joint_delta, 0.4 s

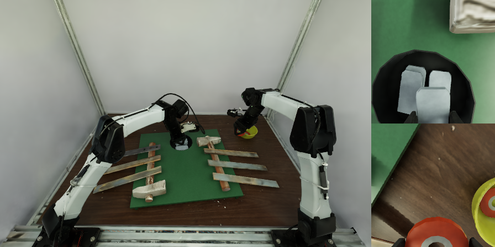R joints 12 125 112 -64 -7 -29, 463 -283 107, 19 15 -97, 66 -75 2, 56. L joints -40 143 134 -62 5 37, 421 27 69, 19 -27 -94, -96 -23 -12, 29. Camera -167 7 665, 77 0 -63, 1 -100 1

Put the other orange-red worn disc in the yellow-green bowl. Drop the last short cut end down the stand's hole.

R444584640460502501483 L500500500500500500483
